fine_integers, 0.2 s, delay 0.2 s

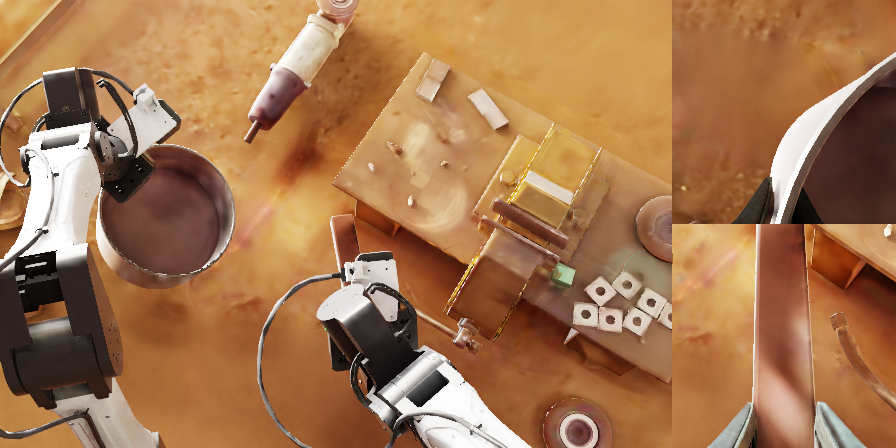R 263 26 211, 55 26 -79, 34 -94 -7, 30. L 420 374 179, 41 -2 -91, -52 -83 -21, 9. Camera 4 6 1226, 34 7 -94, 20 -98 0
26292,2620,21068,-27791,-4530,-9175,2991,41997,37373,17908,-28432,8748,-6187,854

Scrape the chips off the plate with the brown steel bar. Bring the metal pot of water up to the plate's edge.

28907,1861,24246,-27944,-2265,-9832,0,47042,35042,22624,-27219,8439,-7573,0
